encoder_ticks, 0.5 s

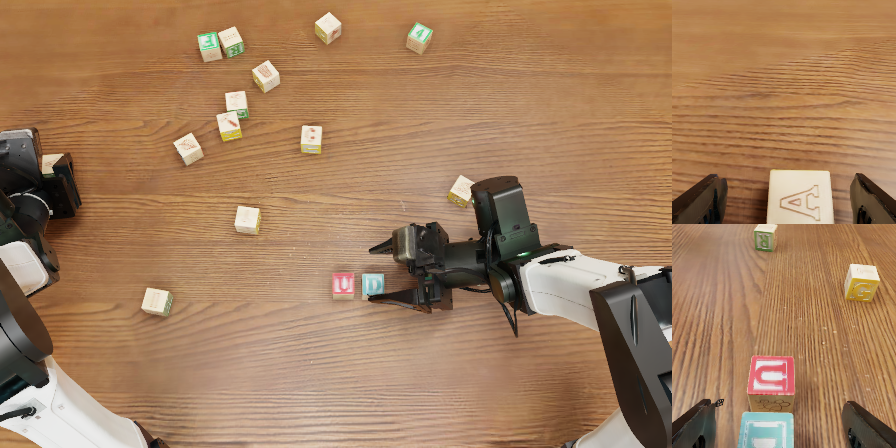R joints 17 103 36 10 -61 -54, 258 -15 58, 0 92 -40, 100 1 2, 60. L joints 33 115 46 36 22 16, 427 453 39, 86 10 -50, 11 -99 -2, 55. Camera 33 48 892, 33 -1 -94, 0 -100 1
2241,3219,2460,2159,1353,1437,60,2428,3351,2569,2455,2300,2228,55

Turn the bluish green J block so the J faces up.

2280,3219,2532,2277,1467,1654,60,2425,3377,2568,2459,2296,2225,54
